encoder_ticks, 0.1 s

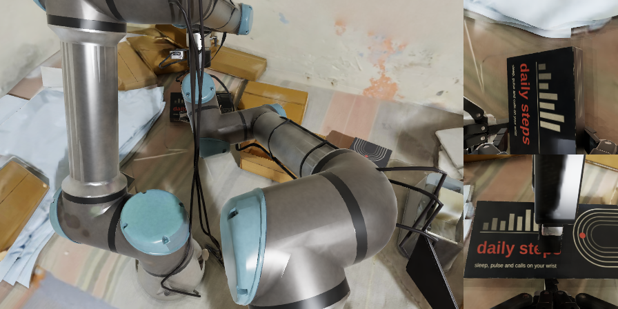R joints 152 -29 53 -147 -96 193, 355 592 43, 35 44 -83, 74 -67 -4, 1. L joints 118 -63 92 -96 -95 71, 404 648 64, -31 -27 -91, 60 69 -41, 88. Camera -117 -1 702, 49 47 -73, 69 -72 0
3777,1714,2655,371,955,4247,1,3394,1330,3098,961,963,2861,88

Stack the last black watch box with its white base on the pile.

3774,1673,2644,422,958,4242,0,3391,1291,3063,1037,960,2856,87
